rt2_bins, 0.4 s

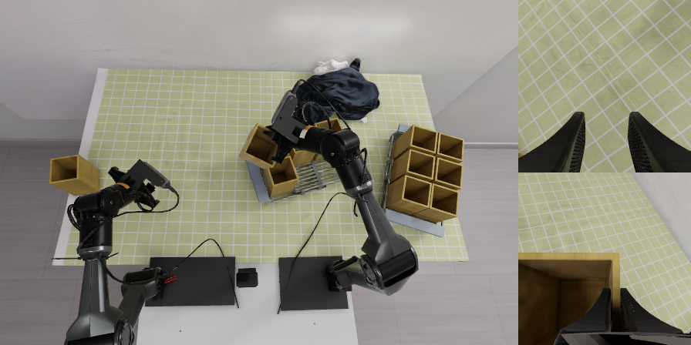R 353 -67 338, 50 57 -65, 85 -45 26, 6. L 264 274 227, 52 -12 -85, -61 -75 -26, 29. Camera 3 0 982, 35 -5 -94, -4 -100 4

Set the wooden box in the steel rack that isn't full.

0 122 91 133 128 136 98 255 135 157 126 122 131 155 178
